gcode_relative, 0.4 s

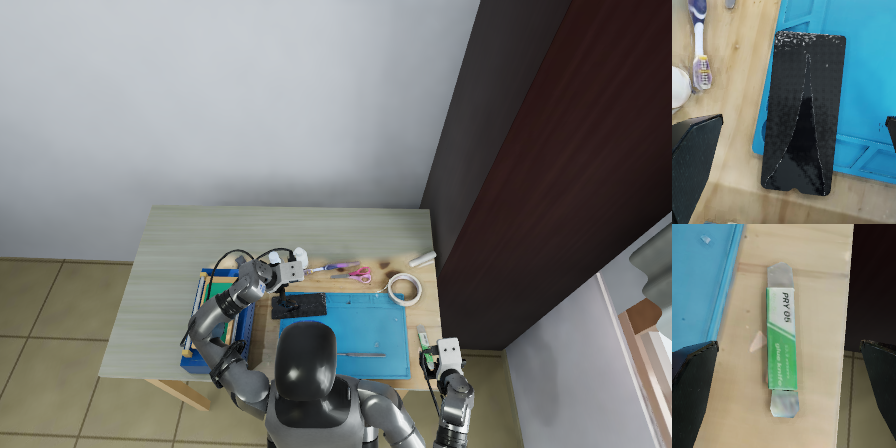R 141 -303 67, 75 12 -66, 15 -99 -2, 69. L 289 76 125, 13 -48 -87, -98 -19 -4, 81. Camera -157 -50 1129, 55 1 -84, 1 -100 0

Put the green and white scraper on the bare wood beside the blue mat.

T1 G91 G1 X0.0 Y0.7 Z0.2 A0.0 B0.0 C0.2 S69.9
T2 G91 G1 X0.0 Y0.0 Z0.0 A0.0 B0.0 C0.0 S81.8
